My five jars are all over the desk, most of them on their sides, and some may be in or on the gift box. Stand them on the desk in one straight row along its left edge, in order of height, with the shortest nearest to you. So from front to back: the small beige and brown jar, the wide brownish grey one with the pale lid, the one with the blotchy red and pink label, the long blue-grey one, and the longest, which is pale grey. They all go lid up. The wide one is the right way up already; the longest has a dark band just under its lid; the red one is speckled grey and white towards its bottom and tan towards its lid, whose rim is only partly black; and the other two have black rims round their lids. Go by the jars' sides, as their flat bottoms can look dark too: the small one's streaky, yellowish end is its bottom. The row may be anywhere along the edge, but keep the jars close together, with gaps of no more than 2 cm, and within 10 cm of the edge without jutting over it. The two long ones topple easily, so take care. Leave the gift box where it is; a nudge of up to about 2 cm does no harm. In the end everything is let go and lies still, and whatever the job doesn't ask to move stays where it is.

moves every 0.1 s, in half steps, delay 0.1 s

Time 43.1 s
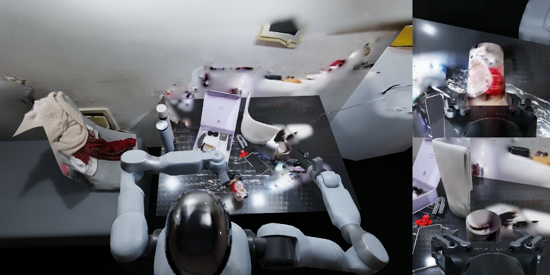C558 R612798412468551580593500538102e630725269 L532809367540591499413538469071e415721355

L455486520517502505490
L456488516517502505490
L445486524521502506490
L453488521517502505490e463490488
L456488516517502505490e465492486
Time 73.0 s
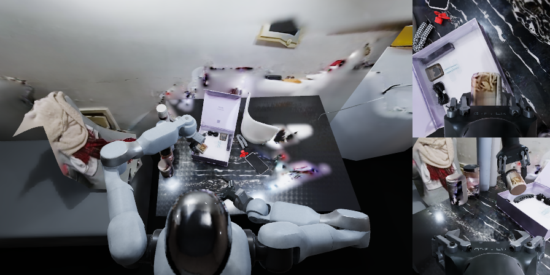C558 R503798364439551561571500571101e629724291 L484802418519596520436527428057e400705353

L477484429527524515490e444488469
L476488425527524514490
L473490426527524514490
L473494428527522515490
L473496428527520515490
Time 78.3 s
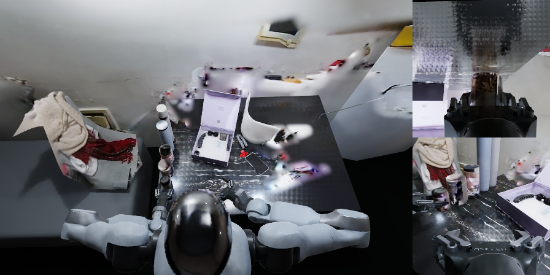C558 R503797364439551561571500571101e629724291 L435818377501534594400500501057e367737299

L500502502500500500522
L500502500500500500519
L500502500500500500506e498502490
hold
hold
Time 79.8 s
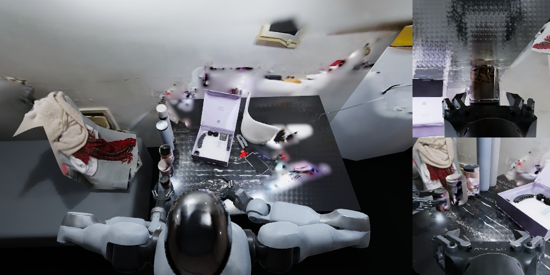C558 R503797364439551561571500571101e629724291 L435811373501533594400499501078e364734294

L507436446e475474439
L505434448
L505442459
L506454464
L504476479e494490477
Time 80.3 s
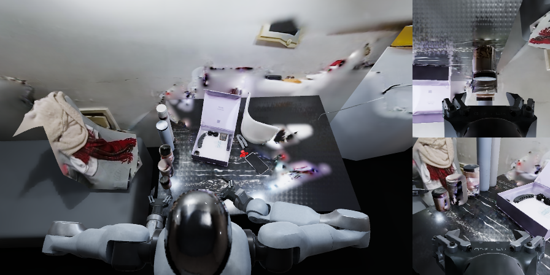C558 R503797364439551561571500571101e629724291 L435797361501534594400500501078e359728286

L503494491e496498480
hold
hold
hold
hold
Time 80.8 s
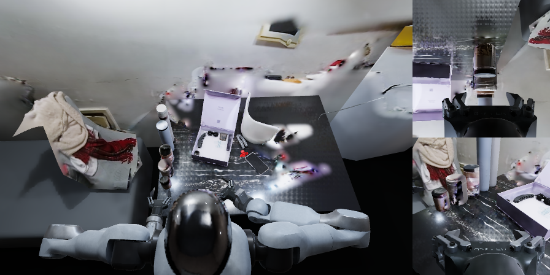C558 R503797364439551561571500571101e629724291 L435796360501534594400500501078e358727283

hold
hold
hold
hold
hold
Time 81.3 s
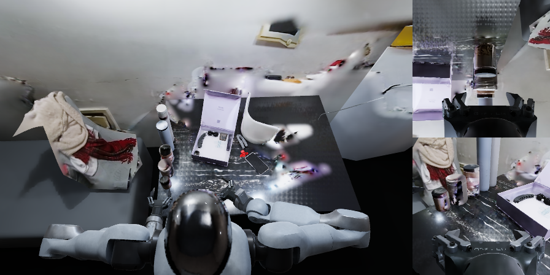C558 R503797364439551561571500571101e629724291 L435796360501534594400500501078e358727283

hold
hold
hold
hold
hold
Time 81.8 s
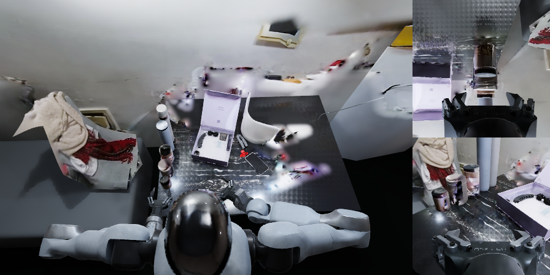C558 R503797364439551561571500571101e629724291 L435796360501534594400500501078e358727283

done
